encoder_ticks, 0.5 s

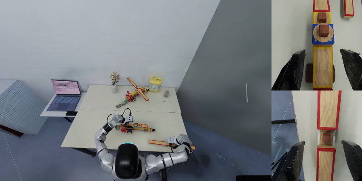R joints -81 -94 129 34 40 -39 58, 176 -360 54, -4 24 -97, 100 -7 -6, 51. L joints -75 45 -47 4 -34 44 -64, 311 2 152, -2 -71 -70, -100 2 1, 51. Camera -57 -44 1066, 65 2 -76, 3 -100 -1
1122,981,3518,2436,2505,1604,2711,51,1198,2565,1515,2099,1659,2546,1320,51

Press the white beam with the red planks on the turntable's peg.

1188,1006,3519,2507,2558,1531,2677,52,1198,2565,1515,2099,1659,2546,1320,51
